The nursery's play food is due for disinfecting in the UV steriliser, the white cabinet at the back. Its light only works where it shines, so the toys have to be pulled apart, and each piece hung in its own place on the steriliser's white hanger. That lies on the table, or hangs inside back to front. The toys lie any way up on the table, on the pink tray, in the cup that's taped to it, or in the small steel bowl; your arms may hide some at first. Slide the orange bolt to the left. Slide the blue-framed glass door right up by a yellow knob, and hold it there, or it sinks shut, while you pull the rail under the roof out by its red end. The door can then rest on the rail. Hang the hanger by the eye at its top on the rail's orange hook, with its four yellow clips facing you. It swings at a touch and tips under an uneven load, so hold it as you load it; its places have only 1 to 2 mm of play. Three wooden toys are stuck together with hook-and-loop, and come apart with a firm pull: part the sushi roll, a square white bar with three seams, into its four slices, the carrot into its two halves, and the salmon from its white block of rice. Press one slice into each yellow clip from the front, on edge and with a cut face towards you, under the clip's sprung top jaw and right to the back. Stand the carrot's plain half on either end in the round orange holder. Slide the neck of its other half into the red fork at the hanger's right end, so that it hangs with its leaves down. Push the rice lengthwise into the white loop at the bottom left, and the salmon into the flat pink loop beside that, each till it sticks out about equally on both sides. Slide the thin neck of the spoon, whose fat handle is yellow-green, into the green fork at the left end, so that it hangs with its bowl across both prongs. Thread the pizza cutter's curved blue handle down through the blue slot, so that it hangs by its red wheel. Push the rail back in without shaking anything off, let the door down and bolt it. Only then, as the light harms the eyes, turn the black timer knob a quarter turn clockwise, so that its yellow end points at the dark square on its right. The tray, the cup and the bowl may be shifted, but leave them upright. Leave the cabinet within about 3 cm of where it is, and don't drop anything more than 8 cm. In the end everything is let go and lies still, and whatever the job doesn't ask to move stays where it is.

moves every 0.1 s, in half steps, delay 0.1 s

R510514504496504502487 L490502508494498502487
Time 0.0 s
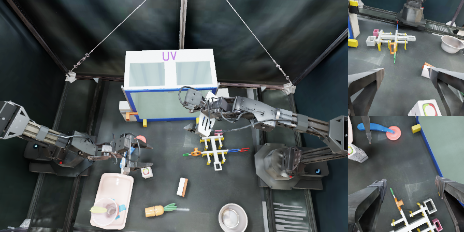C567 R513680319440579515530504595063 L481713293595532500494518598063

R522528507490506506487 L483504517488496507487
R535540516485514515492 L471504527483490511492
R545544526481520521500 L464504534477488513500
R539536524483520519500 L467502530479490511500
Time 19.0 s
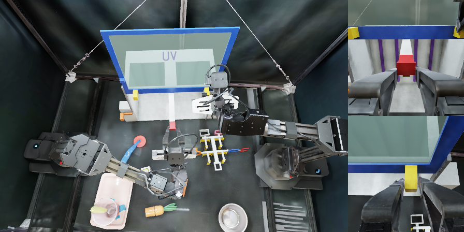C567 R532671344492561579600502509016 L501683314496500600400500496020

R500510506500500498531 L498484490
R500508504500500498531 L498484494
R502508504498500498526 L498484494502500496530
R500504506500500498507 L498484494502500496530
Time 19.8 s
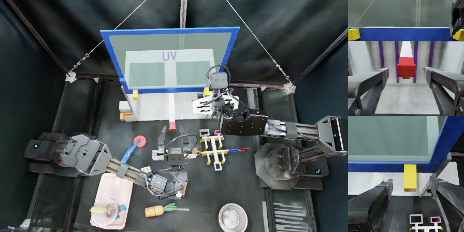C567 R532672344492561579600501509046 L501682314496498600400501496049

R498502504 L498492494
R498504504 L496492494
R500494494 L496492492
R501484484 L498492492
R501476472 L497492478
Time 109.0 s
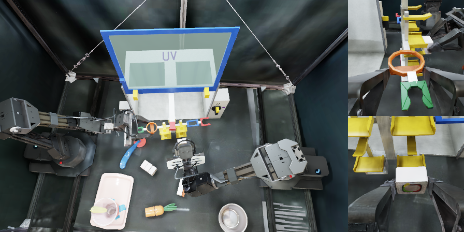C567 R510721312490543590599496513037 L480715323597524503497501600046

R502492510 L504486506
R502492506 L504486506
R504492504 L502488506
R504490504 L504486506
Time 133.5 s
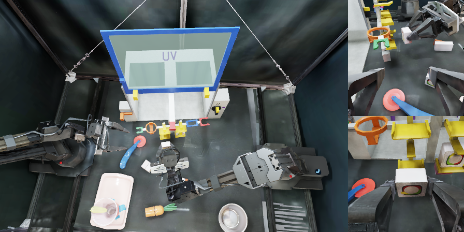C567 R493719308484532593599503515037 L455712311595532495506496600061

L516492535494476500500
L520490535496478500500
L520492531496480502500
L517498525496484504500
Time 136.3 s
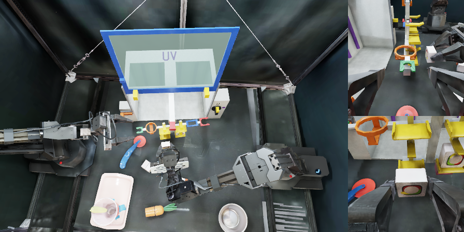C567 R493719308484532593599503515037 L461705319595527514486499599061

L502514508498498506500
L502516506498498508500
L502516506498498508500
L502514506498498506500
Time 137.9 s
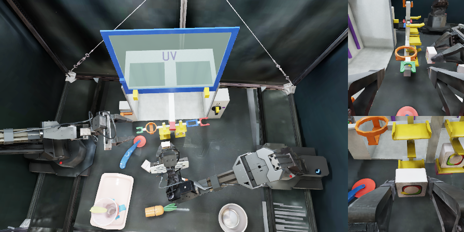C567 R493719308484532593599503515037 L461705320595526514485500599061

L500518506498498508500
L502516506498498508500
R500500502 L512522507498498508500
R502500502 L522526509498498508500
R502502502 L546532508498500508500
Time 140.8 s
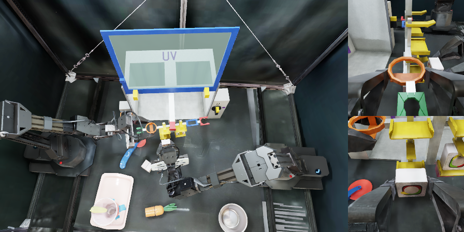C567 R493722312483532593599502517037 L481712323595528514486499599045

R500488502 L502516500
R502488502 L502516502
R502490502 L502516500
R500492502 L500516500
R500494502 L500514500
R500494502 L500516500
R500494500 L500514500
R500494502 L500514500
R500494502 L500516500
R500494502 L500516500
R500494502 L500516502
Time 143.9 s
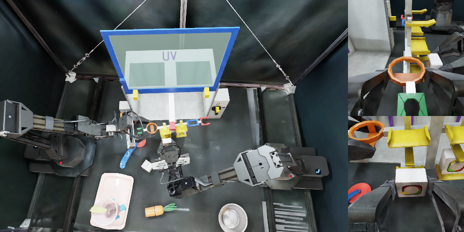C567 R494720312485531594599502516037 L482713323595528514486499599045

R500500500 L498508502
L496510500
R496500504 L498508502
R496500508 L496510500
R497500512 L496510500
R495500516 L496510500
R495498522 L496510498
R497498526 L498512496500502504490
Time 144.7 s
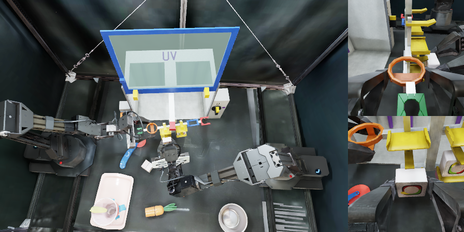C567 R494720314485532594599502516037 L482713323595528514486499599045

R498498534502504498490 L498510494
R502498540 L498510490500504504490
R500496540 L498510490
R500496540 L500510490
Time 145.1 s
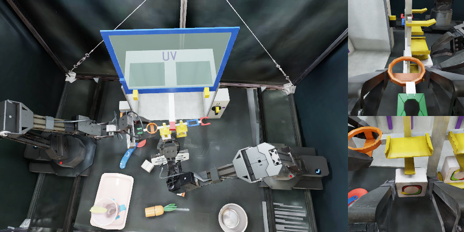C567 R493720318486532594599502515037 L482713323595528513486500599045

R500498536502504498490 L498510490
R500494536 L500510490
R502496536 L499508488500506504490
R502496538 L499510486500506504490
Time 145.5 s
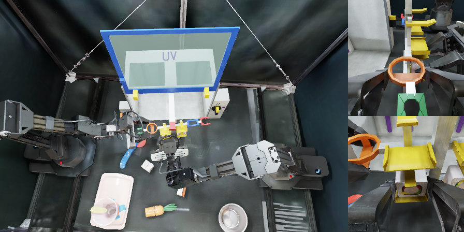C567 R493720322486531594599502515037 L482713323595528513486500599045

R504494538502506500490 L499510484500506504490
R506496540502508498490 L501508482500506504490
R506496540502508498490 L501508482500506504490
R506496540502508500490 L499510480500506504490
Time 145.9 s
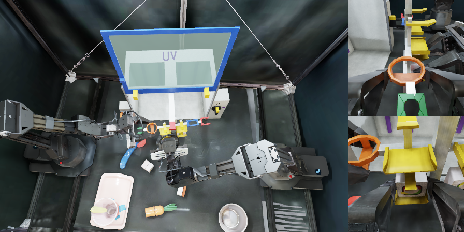C567 R493720322486531594599501515037 L482713323595529513486499599045

R506496536502506500490 L499510482500506504490
R506494534502506500490 L499510482500506502490
R503498528 L499508486
R503498522500504500490 L498510490500504504490
R499496516 L498510490500502504490
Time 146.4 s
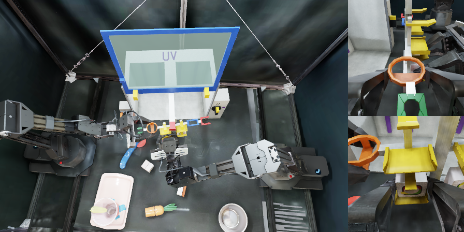C567 R493720322486531594599501515037 L482713323595528513486499599045

R499498514 L498510492
R498500508500502500490 L498508494
R498498504 L496510496498500504490
R496500500500500500490 L496510498
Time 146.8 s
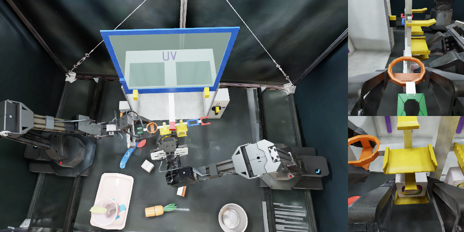C567 R493720322486532594599501515037 L482713323595529513486499599045

L496510498
R496498498 L496510498
L496508498
R496498498 L496508498
R496498498 L496508498
R496498500 L496508498
R496498498 L496508498
L496508498
L496510498
L496510498
L496510498
R496498500 L498508498
L498508498
L496508500
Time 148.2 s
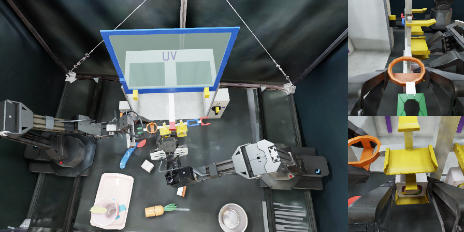C567 R492720322486532594599502514037 L482713323595529513487499599045

L496510500
L496510498
L498508500
L498508498
L496508498
L498508498
L498508500
L498508500
L496508498
L496510498
L496510500
L496510498
L498508498
R504502504 L498508498
R504502506 L496510498
R508502510500504498490 L498508500
R513502513500506498490 L496510500
R513504511500506498490 L496508498
R513504511500506498490 L496510498
R510502508 L496510498
R506504504498502498490 L496510498
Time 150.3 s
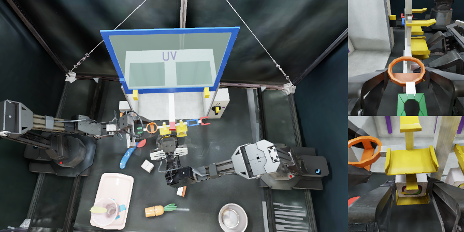C567 R492720322486531594599502514037 L482713323595529513486499599045

R504504502 L498508500
R504504500 L498508500
R504504500 L496508498
R504504502 L498508498
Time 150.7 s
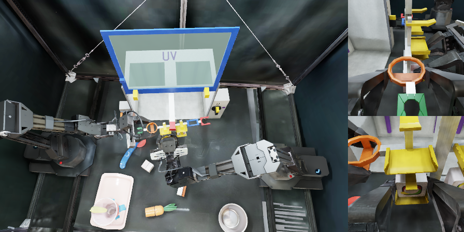C567 R493720322487532594599501514037 L482713323595529513486499599045

R504502502 L496510498
R504504502 L496510498
R504502502 L498508498
R504502502 L496510498
R504502502 L498508498
R504502502 L496510500
R502502500 L496508500
R504504502 L498508500
R504502502 L496510498
R504502502 L496510498
R504502502 L496508498
R504502502 L496510498
R504502502 L496510498
R504502502 L496510498
R504502502 L498508500
R504502502 L498508500
R504502502 L498508500
R504502502 L496508498
R504500502 L496510498
R504502502 L498508498
R504500502 L498508498
R504500504 L496510498
L496510500
R504500504 L496510500
L498508498
R502500500498500500516 L496510498500498502519
R502500500498500500516 L496508498500498502519
R502500502500500500514 L496510500500498502516
L496508498
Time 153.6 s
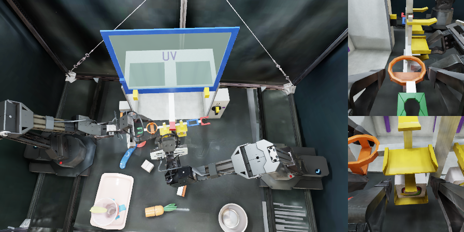C567 R493720322487532594599501513051 L482713323595529514485500599061

R502500492 L498502498
R504500490 L498496498
R506500468 L496476494
R510500449 L496452490502504498500
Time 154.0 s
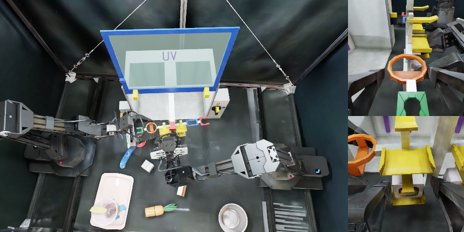C567 R493720322488532594599501513051 L481713323594531515485499599061

R506506422498490500500 L488442467508514494500
R503510406498482502500 L481444447514522489500
R505510428500484500500 L484466453512520491500
R503508432500478502511 L475482445512522493500
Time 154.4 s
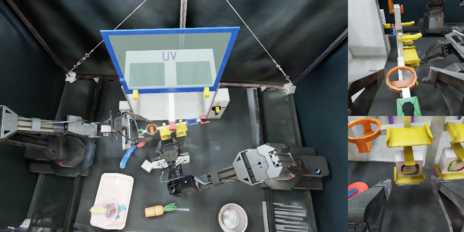C567 R494722310482532593598500519051 L479704316596526507494494600061

R501508430498468502511 L469488437514526491500
R501506438498470502507 L471490441512524491500
R499506430498466504500 L469494435514528491500
R501512428498462504500 L465502430516534493500
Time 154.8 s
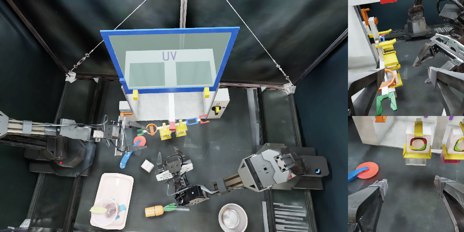C567 R494725301467532589594500535061 L475702307598522495508486599061

R501508444498470502500 L473502445512526495500
R499512442498466502500 L472518449512528499500
R497516442498462502500 L467534446516532501500
R495524438498456502500 L466556450514534509500
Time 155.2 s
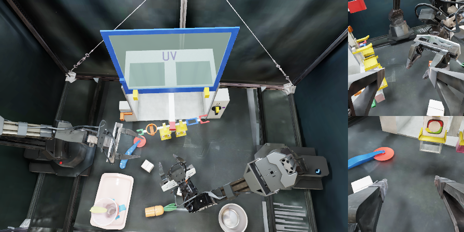C567 R493729292450532580585501553061 L470704297595521479526477594061

R493524438498456502500 L468574463511530517500
R496516450500466502500 L477568479507520518500
R492516458498470502500 L481572489501516522500
R488520457498468502500 L484580497497514526500
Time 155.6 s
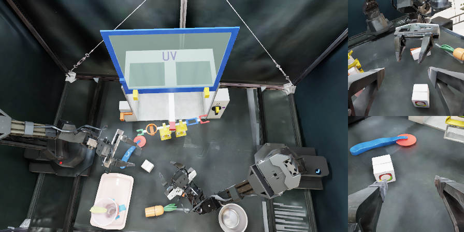C567 R491734285434532568572502569061 L466715292589531466542475587061

R488524461498468500500 L486578503495512526500
R490522464500474500500 L490576506493510526500
R495522472500480498500 L496572508489508527500
R499524482502484496500 L498566510489506525500
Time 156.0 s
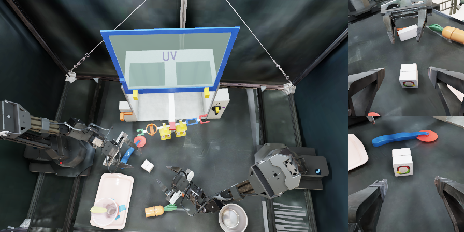C567 R488735279423531556560504580061 L463730293579545459552486584061

R503524488502488496500 L498546508491504516500
R506520492500494498500 L500536506493502512500
R510518498 L500532508492500510500
R510516502 L500530508492500508500
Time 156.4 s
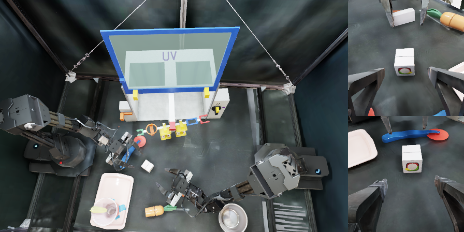C567 R487737277420531552555504583061 L463738294574551455555495584061

R510514500 L500524506494500508500
R510514500 L500518504494500506500
R510514502 L500518504496500506500
R510514500 L500516506496500504500
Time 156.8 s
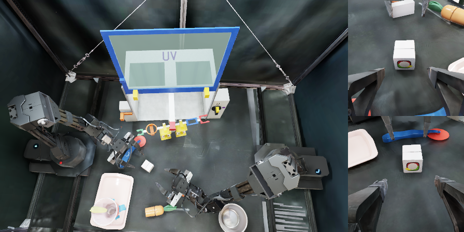C567 R487737277420531552555504583061 L463742294571553453555500583061

R510514502 L500512504
R510514500 L500510506496500502500
R510514502 L500510504496500504500
R510514500 L500506504
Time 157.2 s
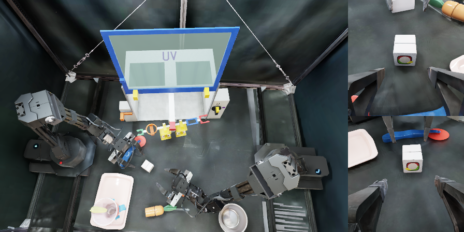C567 R487737277420531552555504583061 L463744295569554452556503583061

R510514500
R510514500
R510512500
R506508502
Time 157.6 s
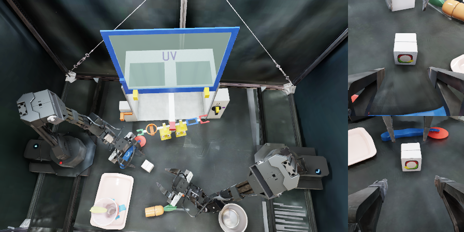C567 R488738277421532552556503583061 L463745295569554451556504583061

R504504500
R502504500
hold
R502504500
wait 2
R496504502 L500500498
R488508507 L502498498500500498500
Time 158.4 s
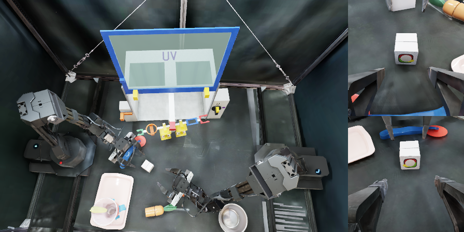C567 R488739277421532552556503583061 L463745295569554452555504583061

R475512515 L506498498500500496500
R459510524500500500500 L504498496502502496500
R451510530 L508498494502502494500
R451514530 L508498490502504494500
